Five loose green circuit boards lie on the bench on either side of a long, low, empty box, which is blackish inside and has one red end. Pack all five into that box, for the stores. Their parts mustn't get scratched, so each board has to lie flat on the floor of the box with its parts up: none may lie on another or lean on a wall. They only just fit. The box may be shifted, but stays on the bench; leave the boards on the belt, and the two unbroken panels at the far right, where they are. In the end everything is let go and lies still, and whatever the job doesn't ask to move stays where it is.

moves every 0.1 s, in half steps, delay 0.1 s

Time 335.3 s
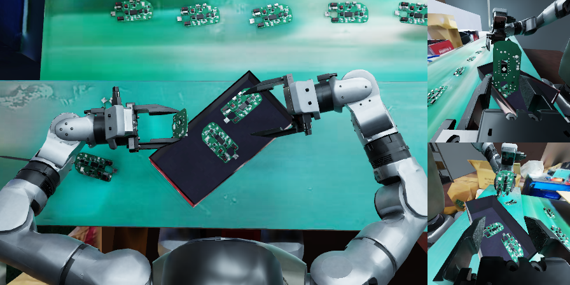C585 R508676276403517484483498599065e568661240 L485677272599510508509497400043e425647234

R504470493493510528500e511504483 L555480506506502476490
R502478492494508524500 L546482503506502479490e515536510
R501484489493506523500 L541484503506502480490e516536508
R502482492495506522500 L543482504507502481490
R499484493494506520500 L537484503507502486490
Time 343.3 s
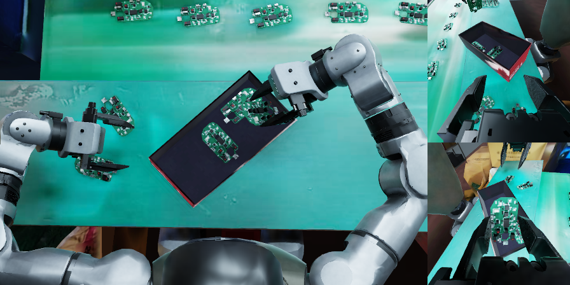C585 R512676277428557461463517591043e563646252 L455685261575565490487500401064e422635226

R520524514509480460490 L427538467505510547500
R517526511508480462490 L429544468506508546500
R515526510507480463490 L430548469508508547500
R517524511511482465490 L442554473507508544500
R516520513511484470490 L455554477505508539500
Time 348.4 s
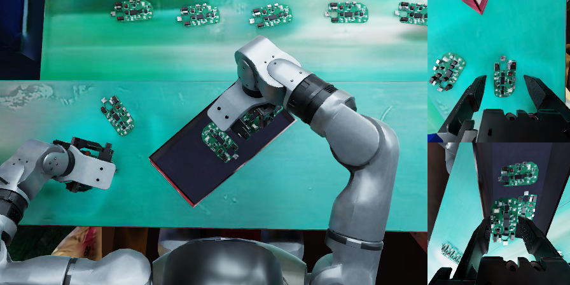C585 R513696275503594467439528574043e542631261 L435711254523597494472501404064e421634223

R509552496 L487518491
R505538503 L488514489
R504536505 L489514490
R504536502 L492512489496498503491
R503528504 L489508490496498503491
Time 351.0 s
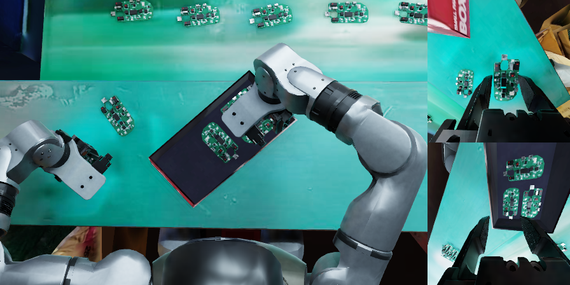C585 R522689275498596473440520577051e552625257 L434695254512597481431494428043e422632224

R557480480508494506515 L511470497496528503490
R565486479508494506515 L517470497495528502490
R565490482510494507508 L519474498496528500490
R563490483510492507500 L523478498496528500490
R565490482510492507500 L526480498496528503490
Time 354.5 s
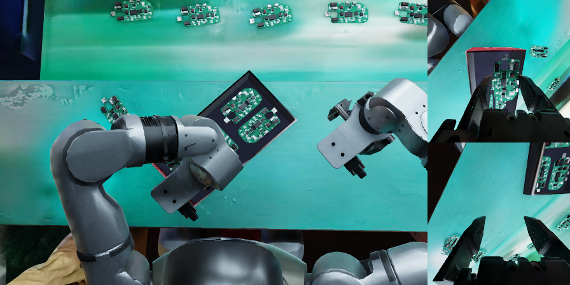C585 R551683268488599488437502577065e575622235 L481685257467594502435476572043e461619258

L498502504
L498502504
L496502503
L496502503
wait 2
L496522507
L495542511499498502490
L487560512496498503490
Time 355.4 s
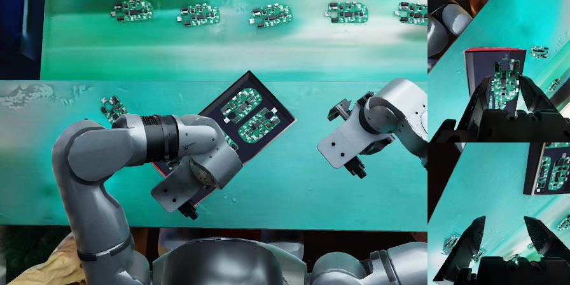C585 R551683268488599488437502577065e575622235 L481689257466594501435476572043e461622259

L483566511
L476568508
L474568507
L479558505
L484550505
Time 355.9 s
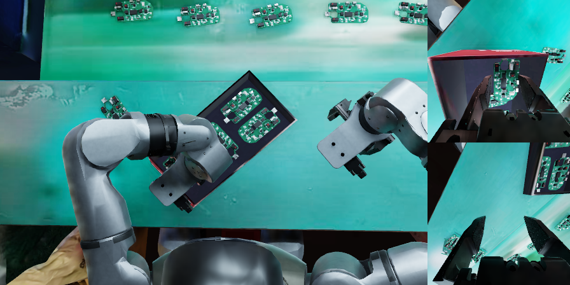C585 R551683268488599488437502577065e575622235 L476703258466594499434477572043e460632261

L493536505
L496528503
L499520502
L499516502
L500510500499500502514
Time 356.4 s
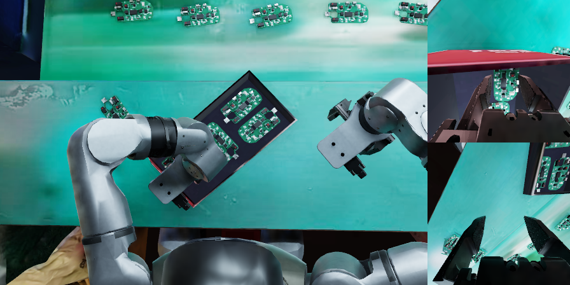C585 R551683268488599488437502577065e575622235 L475709259466594500434476571043e459637261

L498504499499500502508
L497502496
L497502496
hold
hold
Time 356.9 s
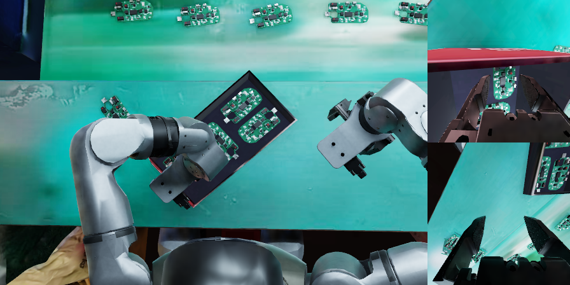C585 R551683268488599488437502577065e575622235 L475710259465594500434475571051e460637262

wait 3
L498484499
L500468500
L504458497
L508460497
L515450497497484496500
L517440497494468495500
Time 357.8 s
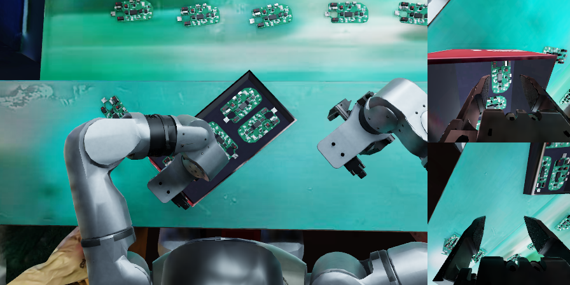C585 R551683268488599488437502577065e575622235 L476702260464593501434474570050e459632261

L513434500493458492500
L510434503493456492500
L495440511494456490515
L480446517494454490515
L460462525493454492508
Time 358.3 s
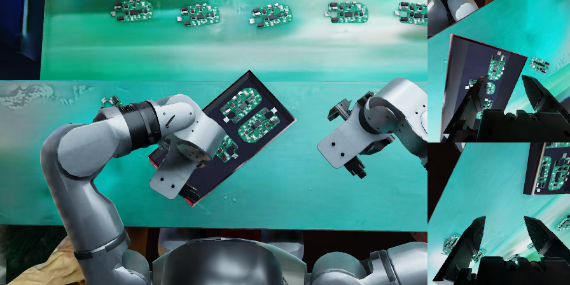C585 R551683268488599488437502577065e575622235 L475689262472595487413480545064e454624258

L454474528495456493500
L450484533496458491500
L447492534498456490500
L445496533498456490500
L444496534500456491500e480506490
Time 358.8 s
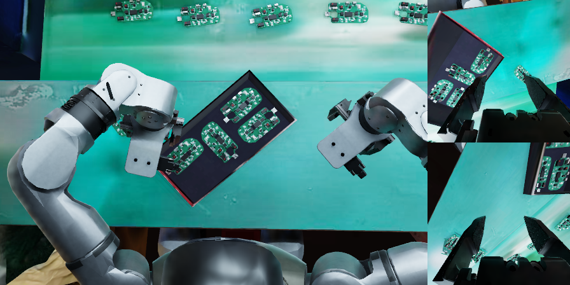C585 R551683268488599488437502577065e575622235 L462686268483596477402486514064e445624254

L446500535500456491500e487510495
L445502537500456491500
L449512534503454490500
L449520534505454489500
L458534530505456489500
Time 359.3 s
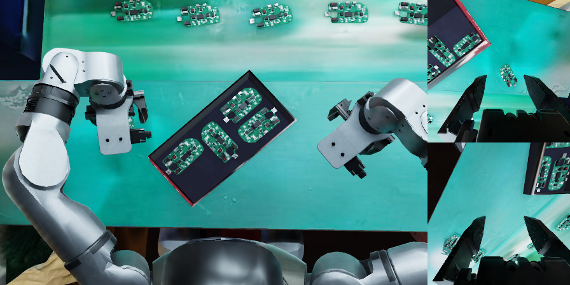C585 R551683268488599488437502577065e575622235 L450689274495596473402490481064e442628254

L468538528507458490500
L486524522508472493500
L494520520507476495500
L500524513505476494500
L499528511505476496500
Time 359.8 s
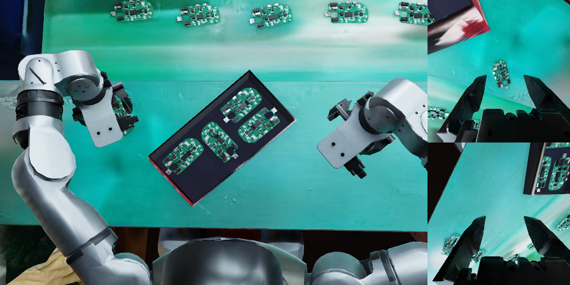C585 R551683268488599488437502577065e575622235 L445697277505596474409494460064e441636254

L501520512507480495500
L495514511505484498500
L496512507505484498500
L498510508505482498500
L499512506504482497500
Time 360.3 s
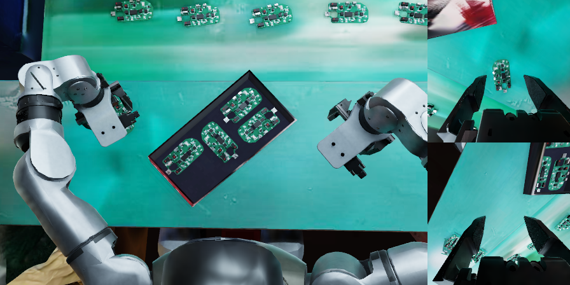C585 R551683268488599488437502577065e575622235 L445701277511597477414497449064e440638253

L497512505503482499500
L497510505504480497500
L501506507504484497500
L502502505504490497500
L500500504
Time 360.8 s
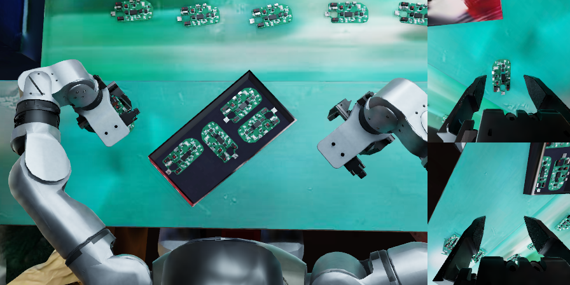C585 R551683268488599488437502577065e575622235 L445704277513597479420498440064e438638252

L500498504
L496498507
L495498506
L497498505
L498496504
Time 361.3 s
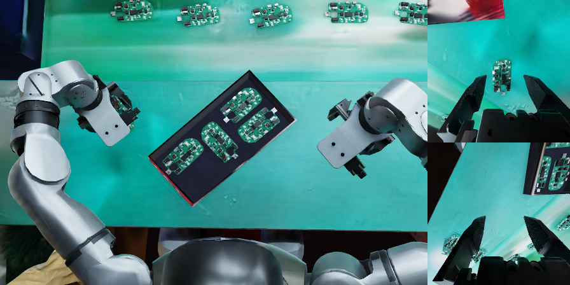C585 R551683268488599488437502577065e575622235 L445704278514597480420499440064e438638252

L498498504
L498498504
L498498504
L498498504
L498496504
L495496504
L495496504
L494512512504496502500
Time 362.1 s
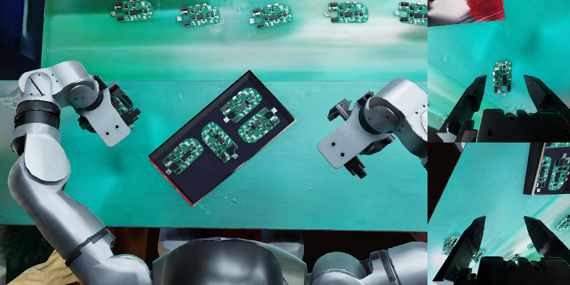C585 R551683268488599488437502577065e575622235 L445704277515597479420499440064e439640252

L491526518505496503500
L491534518505496503500
L495530515506498501500
L495522511506498501500
L493516510
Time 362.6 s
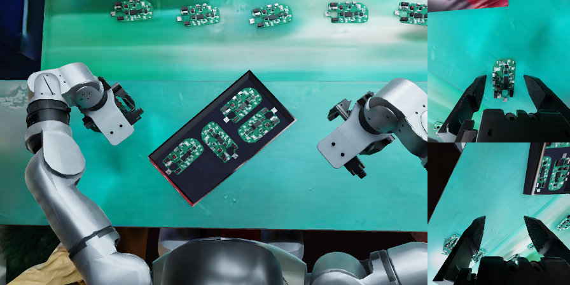C585 R551683268488599488437502577065e575622235 L445711279514597481421499439064e441645254

L494510508
L495508506
L495504506502496501491
L495502504501496503491
L495502504501496503495
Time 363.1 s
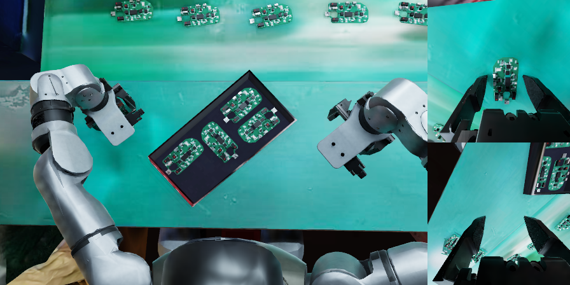C585 R551683268488599488437502577065e575622235 L445713279515597482420501440057e443647254

L493502501
L493502501
L493502501
L493502501501498503486
L493502501501498503486
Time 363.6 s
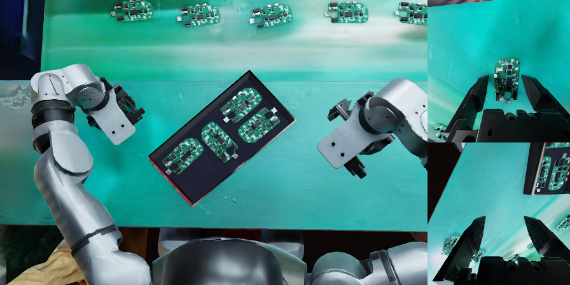C585 R551683268488599488437502577065e575622235 L446713280515597482420502439050e443647254

L491502500500498504492
L491502500
L491502500
L491502500
L491502500501498503489
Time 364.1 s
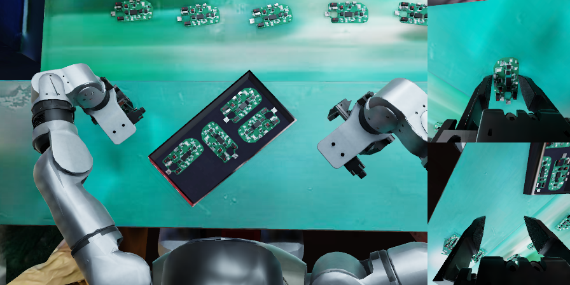C585 R551683268488599488437502577065e575622235 L446713280515597482421501439044e443647254

L491502500501498503489
L489502499500498504490
L489502499498498504491
L489502499498498504491
L489488499
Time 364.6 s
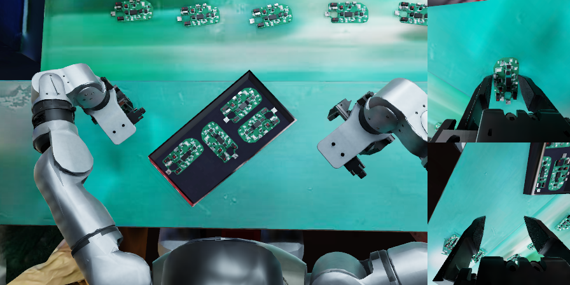C585 R551683268488599488437502577065e575622235 L446713280515597482420501440043e443646254

L491474500
L494452499502514501490
L497440501504530497490
L496432498505542496490
L495430497503544495490
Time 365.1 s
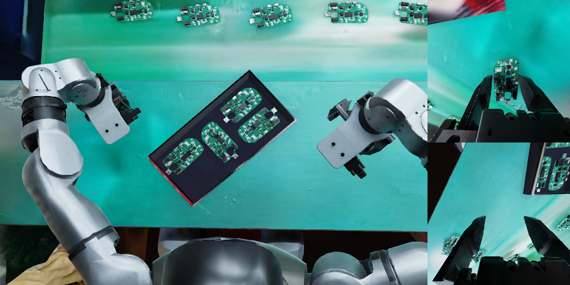C585 R551683268488599488437502577065e575622235 L445703280513597481413502451043e441641254

L502428496504544493490
L513428497505544489490
L524434488505544491490
L535444480502548492490
L549460474500548491490e487472486
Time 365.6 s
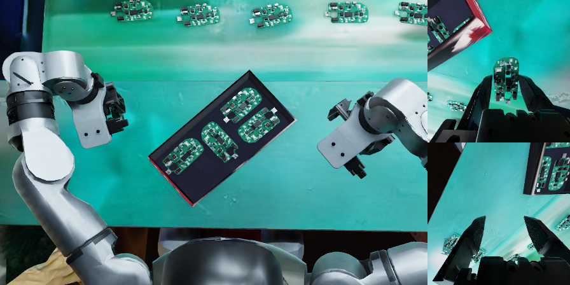C585 R551683268488599488437502577065e575622235 L448689277511597479402507482043e440635253

L558470469499546488490
L564482467502544487490
L562488467503544490490
L564494467503544490490
L564496467500544491490
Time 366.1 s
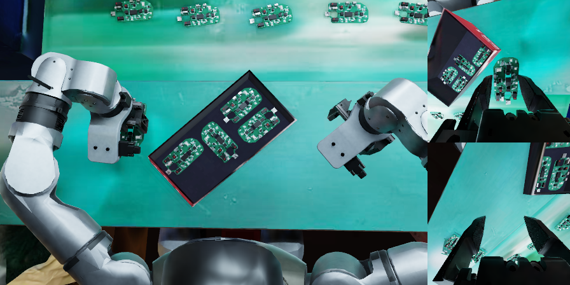C585 R551683268488599488437502577065e575622235 L460686269509596473402514517043e439632252

L564496467500544491490
L563496465500544491490
L564494467501544489490
L561494468498542490490
L542494479499528493490
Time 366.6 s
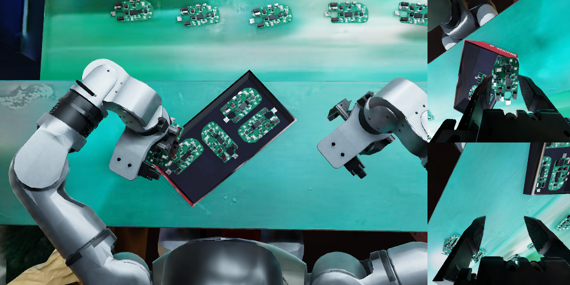C585 R551683268488599488437502577065e575622235 L474686261504595469415520549043e442632255

L535494484499522493490
L533494488501520494490
L534494486501522494490
L529494488500518496490
L522494491500512496490
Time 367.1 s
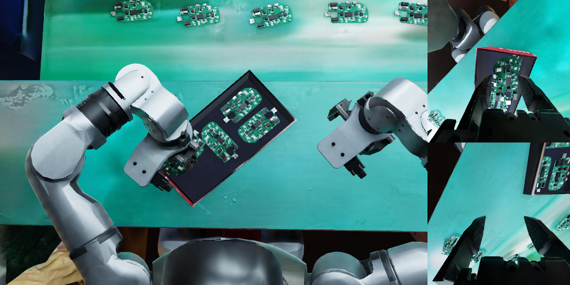C585 R551683268488599488437502577065e575622235 L480686257501594467425523562043e447633257

L521494495500512496490
L518494496501514494490
L518494496499516493490
L516494495500516496490
L516494495498516495490
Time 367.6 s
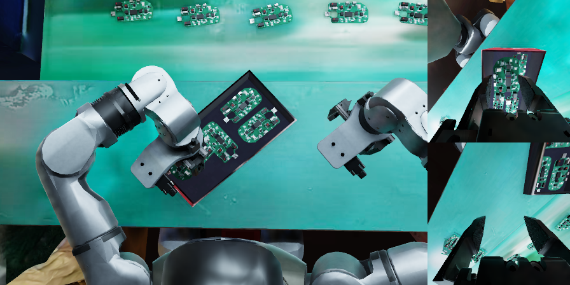C585 R551683268488599488437502577065e575622235 L483686256499594466432525569043e450633259

L513494496500512496490
L511494501500506496490
L508494502
L506494501
L506494501
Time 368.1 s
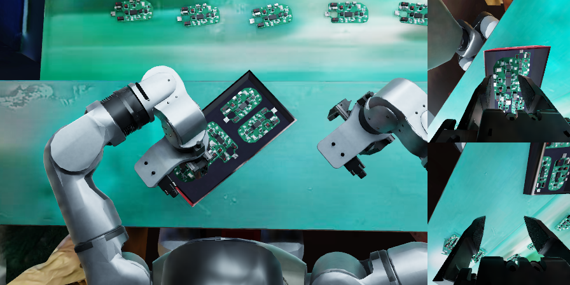C585 R551683268488599488437502577065e575622235 L484686255498594465436526572043e452635259

L506494501
L505494503
L505494503
L506494501
L506494501
L506494501
L506494501
L505494503
L505494503
L504494500
L504496500
L504496500
L504496500
L504496500
L504496500
L504496500
L504496500
L504496500
L504496502
L504496500
L504496500
L505516496499504497490
L505536489498506499490
L504556484500508500490
L504560484503510499490
L503562481504506497490
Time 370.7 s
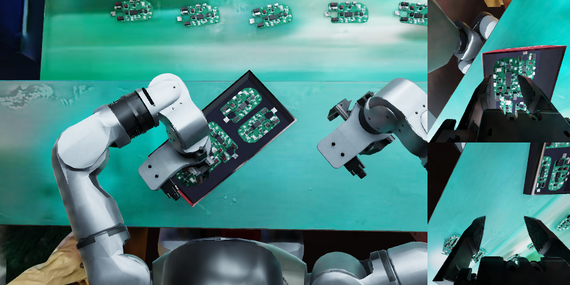C585 R551683268488599488437502577065e575622235 L484695251497593462439528574043e452642259

L500562482505504498490
L500554487505502498490
L503544495505502498490e500532491
L502532501e503518495
L503526504
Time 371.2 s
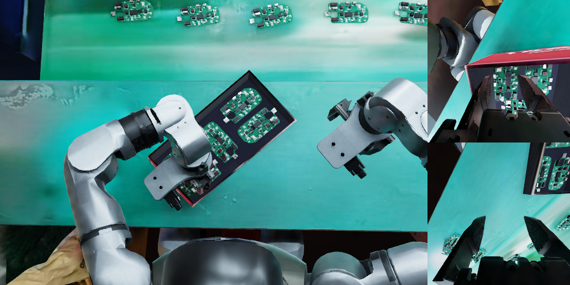C585 R551683268488599488437502577065e575622235 L484707248497593464441527576043e451653257

L502520501
L502514501
L502506501501500498514
L504500500501500498508
L503498499
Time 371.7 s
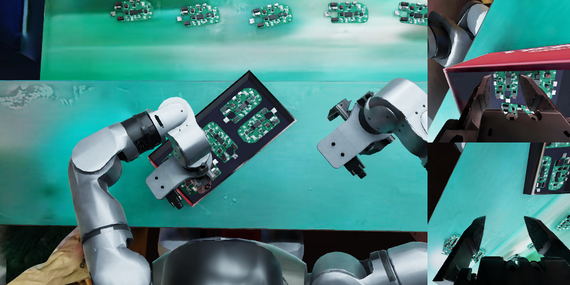C585 R551683268488599488437502577065e575622235 L484710248497594465441527576052e452655256

hold
hold
hold
hold
hold
hold
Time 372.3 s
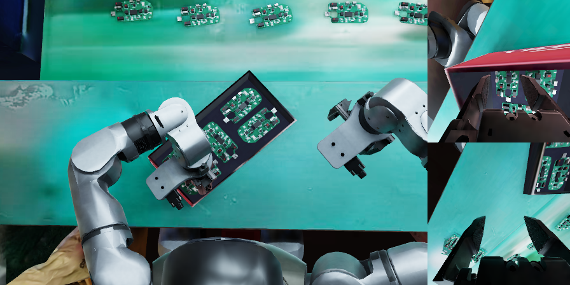C585 R551683268488599488437502577065e575622235 L484710248497594465441527576051e451654256

L503484499
L501468498
L502456501
L501454503
L503438508508498502500e498428513
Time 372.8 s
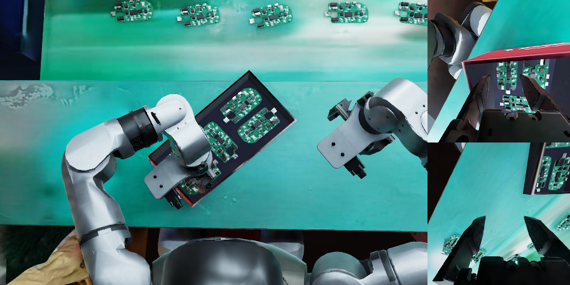C585 R551683268488599488437502577065e575622235 L485703250498594466441526576051e451647258

L503422513519496503500e492410507
L503416511525498504500
L504418505522498505500
L502430501524496506515
L501444498525496504515
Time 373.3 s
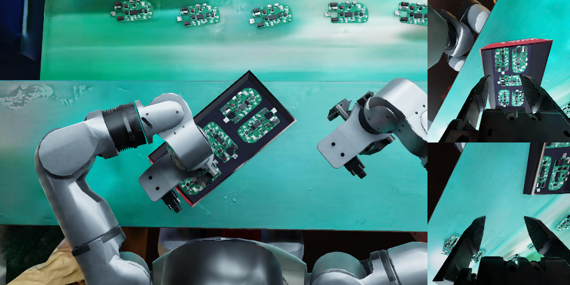C585 R551683268488599488437502577065e575622235 L486684255496599487440508579056e449630258

L498472495516498504508
L500490496505498503500
hold
hold
hold
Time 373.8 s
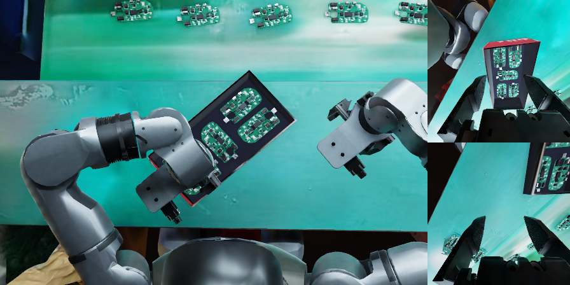C585 R551683268488599488437502577065e575622235 L485680254495600494440502580064e449624256

hold
hold
hold
hold
hold
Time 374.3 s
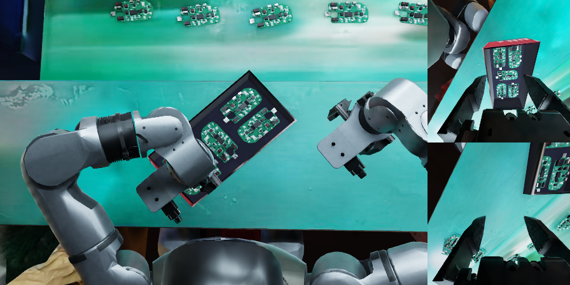C585 R551683268488599488437502577065e575622235 L485680254495600494439502579064e449624256

hold
hold
hold
hold
hold
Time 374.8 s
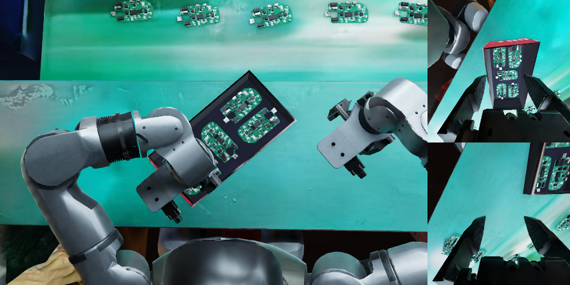C585 R551683268488599488437502577065e575622235 L485680254495600494439502579064e449624256

hold
hold
hold
hold
hold
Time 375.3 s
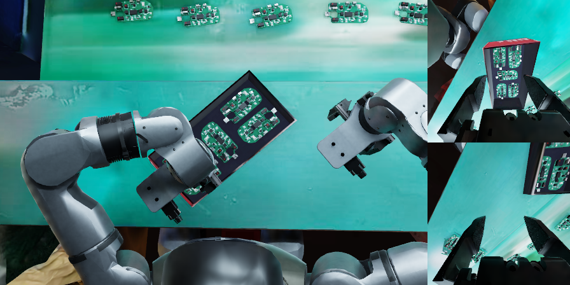C585 R551683268488599488437502577065e575622235 L485680254495600494439502579064e449624256

done
